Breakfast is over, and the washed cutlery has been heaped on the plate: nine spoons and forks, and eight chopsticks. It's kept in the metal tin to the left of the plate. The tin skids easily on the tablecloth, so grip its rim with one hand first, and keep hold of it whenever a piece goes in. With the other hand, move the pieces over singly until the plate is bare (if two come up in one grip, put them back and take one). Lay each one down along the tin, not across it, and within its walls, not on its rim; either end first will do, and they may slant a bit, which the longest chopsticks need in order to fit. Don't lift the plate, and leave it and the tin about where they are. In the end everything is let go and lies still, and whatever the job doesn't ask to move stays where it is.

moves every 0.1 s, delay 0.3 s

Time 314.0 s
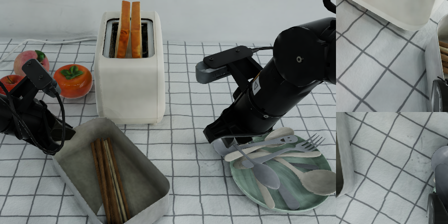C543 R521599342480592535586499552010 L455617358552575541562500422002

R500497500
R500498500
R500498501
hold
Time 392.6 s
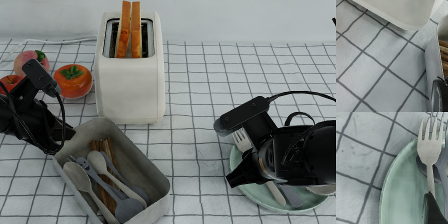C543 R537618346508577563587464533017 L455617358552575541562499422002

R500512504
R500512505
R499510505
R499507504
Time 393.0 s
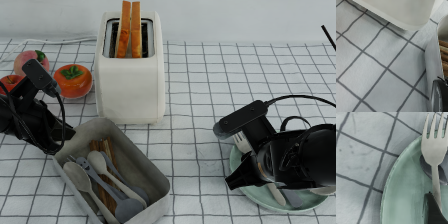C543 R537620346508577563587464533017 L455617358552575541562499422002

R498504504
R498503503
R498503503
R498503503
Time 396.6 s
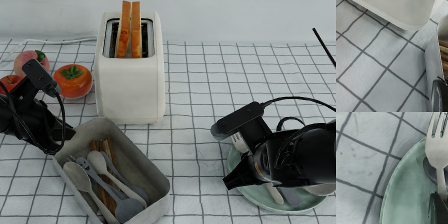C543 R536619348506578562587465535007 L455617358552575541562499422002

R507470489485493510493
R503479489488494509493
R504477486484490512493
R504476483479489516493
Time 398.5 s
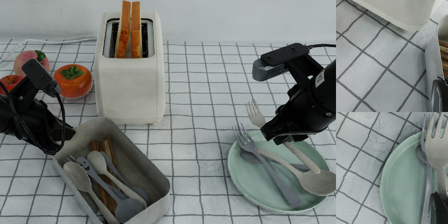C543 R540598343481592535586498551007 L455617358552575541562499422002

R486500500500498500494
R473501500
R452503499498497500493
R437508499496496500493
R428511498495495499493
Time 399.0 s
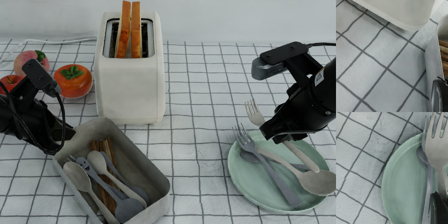C543 R537597343479591536585499552007 L455617358552575541562499422002

R424512498496495498493
R423513498496496498493
R423513498496496498493
R426515498496497499493
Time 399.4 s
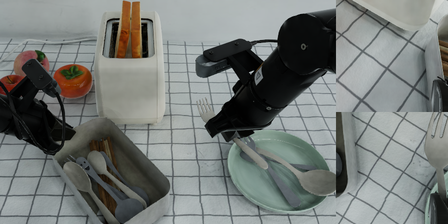C543 R514598343476592532582501558007 L455617358552575541562499422002

R429516498496497498493
R445522498497497498493
R460527498498498498493
R480535499
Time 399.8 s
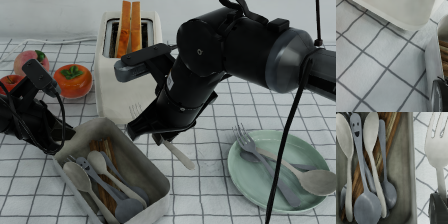C543 R487601343474593528578503562007 L455617358552575541562499422002

R491539501
R498538503
R499538504
R500527504
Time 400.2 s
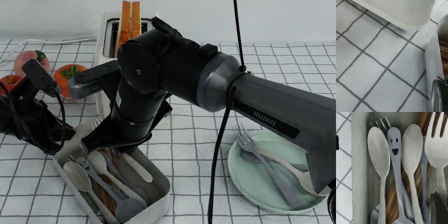C543 R477609342475594524577504564007 L455617358552575541562499422002

R500517503
R500509503
R501507503
R501507502
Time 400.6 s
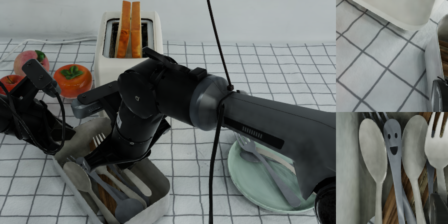C543 R477617342475594524577504564007 L455617358552575541562499422002

R501507502
R501507502500501499514
R501507502500501499509
R501507502500501499506
R501506502
R501506502
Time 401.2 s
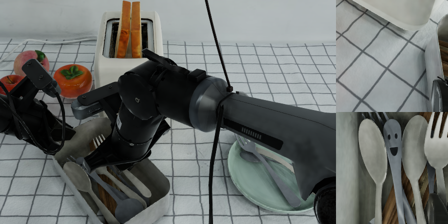C543 R477617342475594525577504564017 L455617358552575541562499422002

R501506502
R501506502
R502506502
R502505501
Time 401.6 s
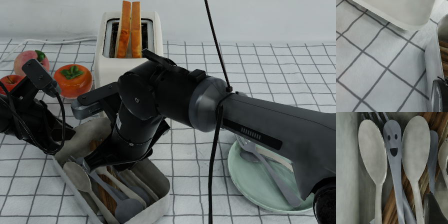C543 R477617342475594525577504564016 L455617358552575541562499422002

R502504501
R501504501
R502504501
R502504501
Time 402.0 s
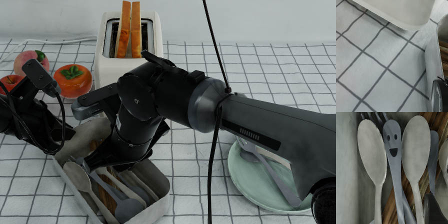C543 R477618342475594525577504563016 L455617358552575541562499422002

R502504501
R502504501
R501504501
R501504501
R502504501
R502504501
R502504501
R501504501
R502504501
R501504501
R501504501
R501504501
R501503501
R501503500
R501503500
R501502501
R501502501
R500502500
R500491500501500500500
R500479500502500502500
R506463500504500503507
R511449500506500505507
R534460498508503503500
R555478497510505500500
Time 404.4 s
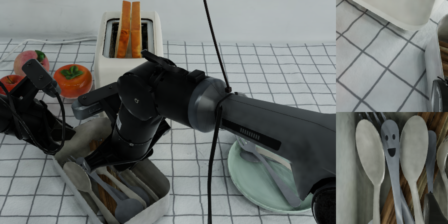C543 R477615342475593526578503563019 L455617358552575541562499422002

R570496499511506499500
R575503501512507499500
R575505501511506499500
R574505501511506500500
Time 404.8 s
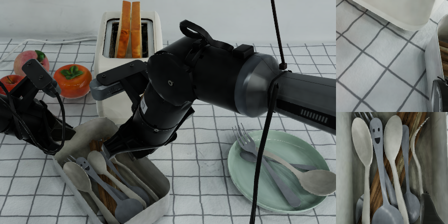C543 R492605340475591534579499561022 L455617358552575541562499422002

R574505501512506500500
R574506500513507499500
R570506500513506499500
R565506499513506499500
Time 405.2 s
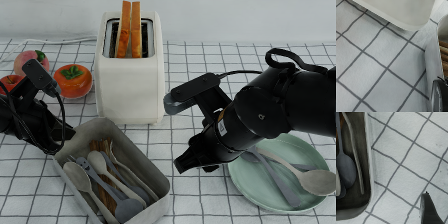C543 R517608339480587545584491554022 L455617358552575541562499422002

R550504500510504500500
R537502500508503501500
R520499501505501501500
R508498500503501501500
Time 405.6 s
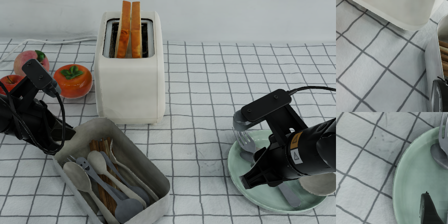C543 R540611338486581557587483546022 L455617358552575541562499422002

R501497500
R500497500
R499498499
R499498499
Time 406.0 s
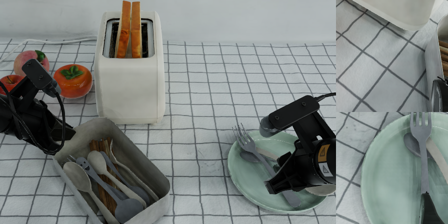C543 R545611339487579560588481544022 L455617358552575541562499422002

R499498499
R499498499
R499498499
hold
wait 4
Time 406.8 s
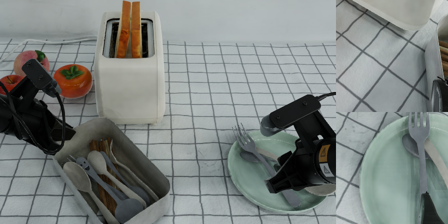C543 R545611339487579560588481544022 L455617358552575541562499422002

hold
hold
R500502502494501497500
R499504504488502494500
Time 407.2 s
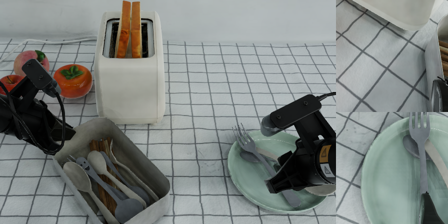C543 R545611339486578561588481544022 L455617358552575541562499422002

R499507504482503491500
R499511501479504490500
R499520499482503492500
R499524498487502494500
R499523499492501496500
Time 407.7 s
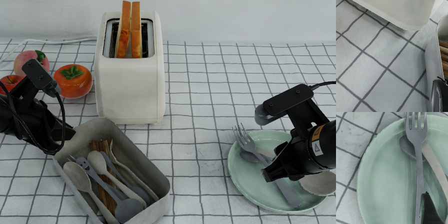C543 R545611341494586550588481543022 L455617358552575541562499422002

R499520500495500497500
R499517501497500498500
R499515502
R498511503
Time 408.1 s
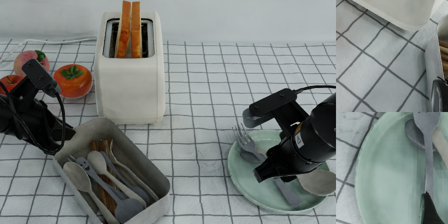C543 R545617341498591541588482544022 L455617358552575541562499422002

R498510503
R498511503
R498512504
R498512504
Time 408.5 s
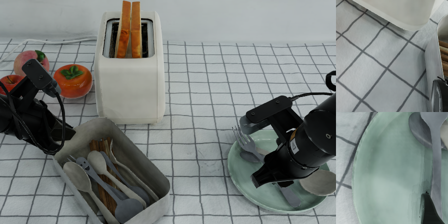C543 R545620341499592540588482544022 L455617358552575541562499422002

R499509503
R499506502
R499503502
R500503501
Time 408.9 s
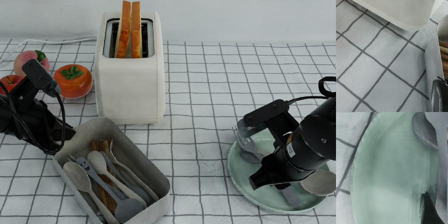C543 R544623342499592540588482544022 L455617358552575541562499422002

R500503501
R500503501
R499503501
R499503501
R500503501
R500503501
R500503501
R499503501
R500503501
R500503501
R499502501
R499502501
R500502501
R499502501
R499502501
R499502501
R500502501
R500502501
R499502501
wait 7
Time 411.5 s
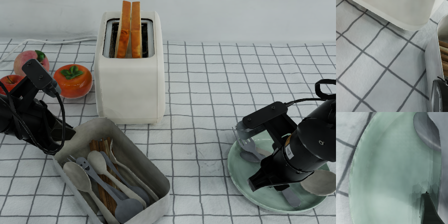C543 R544624342500592540588481544022 L455617358552575541562499422002

hold
R500500500500500500477
R500500500500500500477
R501500500500500500490
R500500500500500500490
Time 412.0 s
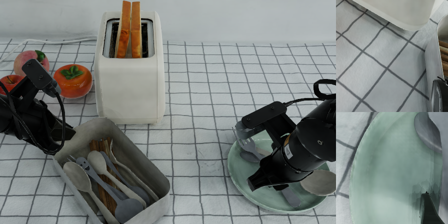C543 R544624342500592540588481544011 L455617358552575541562499422002

R500500500500500500490
R501491500
R502482500
R502468499
R503455498
R506447498499498507490
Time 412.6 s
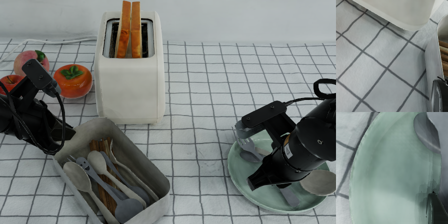C543 R544623343500592540588481544011 L455617358552575541562499422002

R509444497497494513490
R509452496496493515490
R508460496496493514490
R504476495497495509490
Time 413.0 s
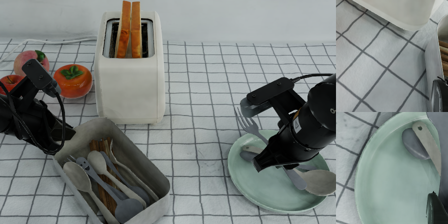C543 R545608343494592539587486546011 L455617358552575541562499422002

R502487496498497505490
R500493497
R500494498
R501495498
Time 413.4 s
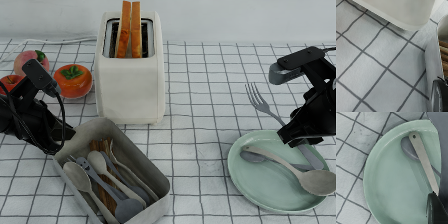C543 R547599343481592535586498551011 L455617358552575541562499422002

R501495498
R501495498
R501495498
R501495498
R501495498
R501496499
R501497499
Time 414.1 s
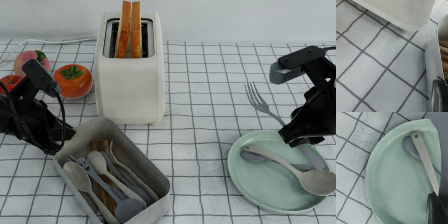C543 R546599343481592535585498552011 L455617358552575541562499422002

hold
hold
hold
hold
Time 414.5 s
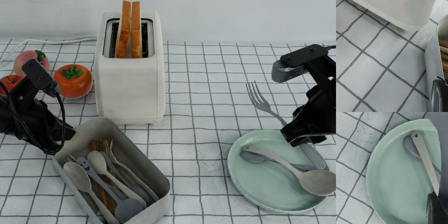C543 R547598343480592535586499552011 L455617358552575541562499422002

R487501499
R473502498500500499490
R450503497499499497490
R433506496498498496490
R423510494497498495490
R419513492497499495490
R418514492497499495490
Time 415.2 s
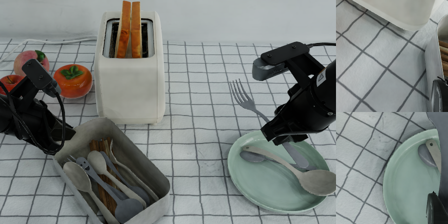C543 R534597342481592535585498553011 L455617358552575541562499422002

R418514492497500495490
R421514493497500495490
R423515492497500495490
R439521493497500495490
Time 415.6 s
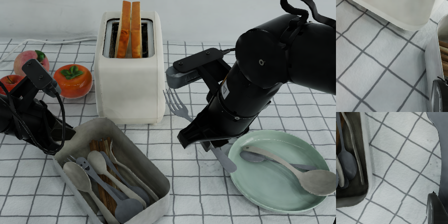C543 R506600340483593532583496556011 L455617358552575541562499422002

R455527494497500495490
R476535496497500494490
R490539499496501494490
R498539500496501495490
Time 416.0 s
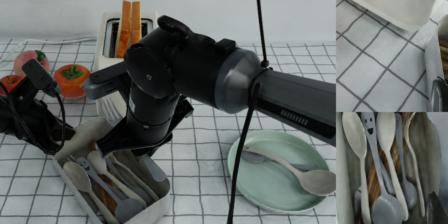C543 R483605337486595529582495557011 L455617358552575541562499422002

R500537500497501496490
R500525501498501497490
R499515502
R499509501
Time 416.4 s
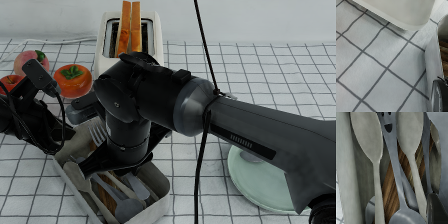C543 R481617336492597524582493557011 L455617358552575541562499422002

R500509501
R501509501
R501508500
R501508500500500499514
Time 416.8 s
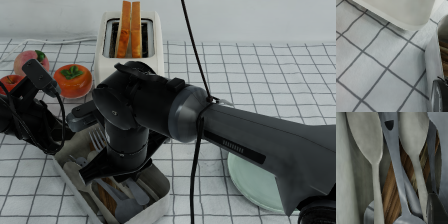C543 R480618337492597524582493557011 L455617358552575541562499422002

R501509500500500499509
R501509500500501499506
R500508500
R500507501
R500507501
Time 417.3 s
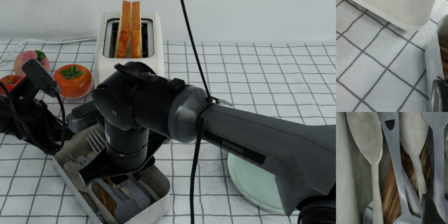C543 R480618337492597524582493557020 L455617358552575541562499422002

R500507501
R500507501
R500507501
R500506501
R500504501
R500502501
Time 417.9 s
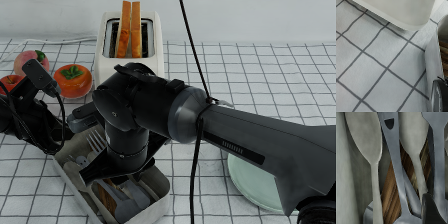C543 R480619337492597523582493557020 L455617358552575541562499422002

hold
hold
hold
hold
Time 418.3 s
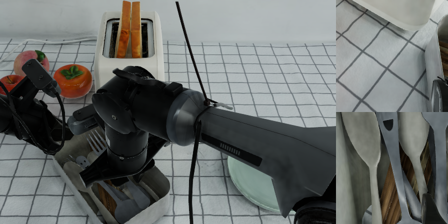C543 R480620337493597524582492556020 L455617358552575541562499422002

R500488499502499502500
R500476500504499504500
R504458501507500507508
R508443502510500511508
R531453505509497507505
R553470508507494503500
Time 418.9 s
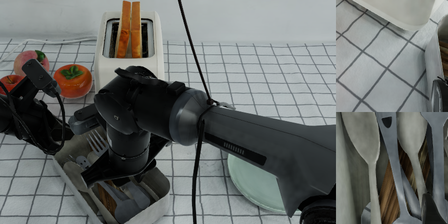C543 R481616337491596526582493556023 L455617358552575541562499422002

R571489511505492498500
R578499511504491497500
R578502509504491497500
R576502508504491498500
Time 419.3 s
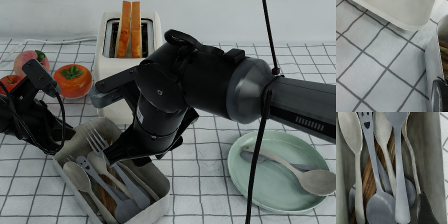C543 R495605338485593533580492559027 L455617358552575541562499422002

R576502508504490498500
R576502509504489497500
R572502508505489497500
R569503508505490497500
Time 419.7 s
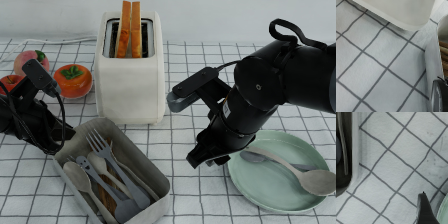C543 R522607341486593534574487566027 L455617358552575541562499422002

R553502506504492498500
R540500505503494499500
R521498503502496500500
R508496501
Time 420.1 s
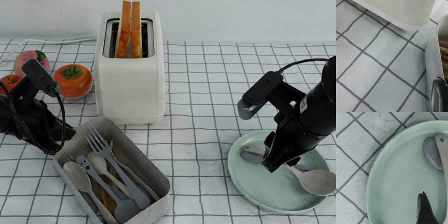C543 R546610344486593535566482573027 L455617358552575541562499422002

R501495500
R499495500
R499496500
R499496500
